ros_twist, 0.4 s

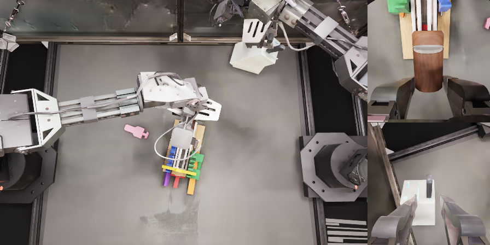R 326 -243 191, -14 -48 -87, -95 32 -3, 34. L 149 -31 92, -4 1 -100, 25 97 0, 37. Camera -3 0 769, 18 -2 -98, 0 -100 2

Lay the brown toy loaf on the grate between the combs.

right_twist: {linear: {x: 0.000, y: 0.000, z: 0.000}, angular: {x: 0.00, y: 0.00, z: 0.00}}
right_gripper: {position: 0.034}
left_twist: {linear: {x: -0.011, y: -0.002, z: -0.022}, angular: {x: 0.00, y: 0.00, z: 0.00}}
left_gripper: {position: 0.000}
